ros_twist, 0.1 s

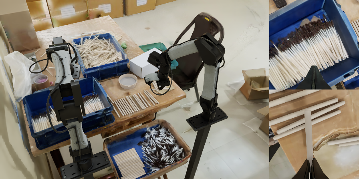R 285 -203 68, 11 4 -99, 96 -25 10, 5. L 314 268 271, 36 -17 -91, -43 -90 0, 0. Camera -587 363 981, 68 -31 -67, -42 -91 0

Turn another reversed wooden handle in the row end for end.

right_twist: {linear: {x: 0.011, y: 0.106, z: -0.002}, angular: {x: 0.06, y: 0.07, z: -0.69}}
right_gripper: {position: 0.000}
left_twist: {linear: {x: 0.000, y: 0.000, z: 0.000}, angular: {x: 0.00, y: 0.00, z: 0.00}}
left_gripper: {position: 0.000}
